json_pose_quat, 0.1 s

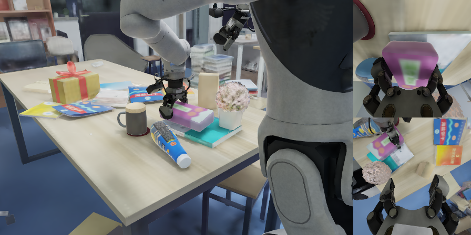R 428 -132 298, 32 44 -84, 90 -42 13, 95. L 431 88 55, -2 -1 -100, 20 -98 0, 101. Camera -379 675 466, 74 -54 -39, -59 -81 -1
{"right": {"position": [0.428, -0.132, 0.298], "rotation": [0.100, -0.798, -0.531, -0.268], "gripper": 0.095}, "left": {"position": [0.431, 0.088, 0.055], "rotation": [0.003, 0.995, 0.101, -0.008], "gripper": 0.101}}

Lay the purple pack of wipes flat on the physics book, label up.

{"right": {"position": [0.471, -0.171, 0.286], "rotation": [0.070, -0.879, -0.432, -0.192]}, "left": {"position": [0.433, 0.088, 0.055], "rotation": [0.003, 0.995, 0.100, -0.004], "gripper": 0.062}}
